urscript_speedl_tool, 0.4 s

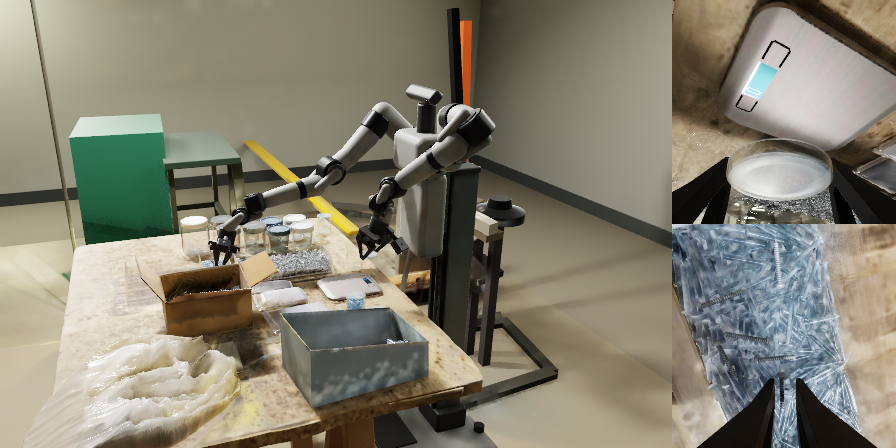R -378 800 1756, -24 92 -32, -96 -27 -5, 12. L 99 708 1680, -26 94 22, -65 0 -76, 55. Camera 831, 0 34 94, 100 0 0

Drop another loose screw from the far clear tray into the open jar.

speedl(in_tool([0.000, -0.002, 0.003, -0.02, 0.00, 0.01]), a=5) # right
rq_move(255) # right
speedl(in_tool([0.000, 0.000, 0.000, 0.00, 0.00, 0.00]), a=5) # left
rq_move(129) # left
